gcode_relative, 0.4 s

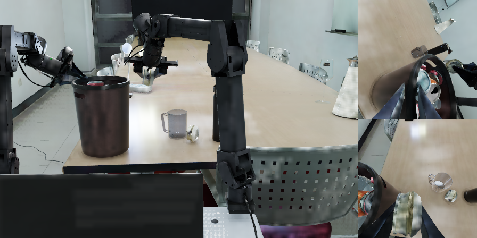R 391 -47 264, 71 17 -68, 12 -99 -12, 34. L 438 190 244, 37 -80 -46, -41 -59 70, 19. Camera -854 -151 488, 96 0 -29, 0 -100 -1

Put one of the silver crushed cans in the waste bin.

T1 G91 G1 X-17.9 Y65.6 Z42.9 A3.0 B-2.0 C3.1 S27.4
T2 G91 G1 X0.0 Y0.0 Z0.0 A0.0 B0.0 C0.0 S14.5
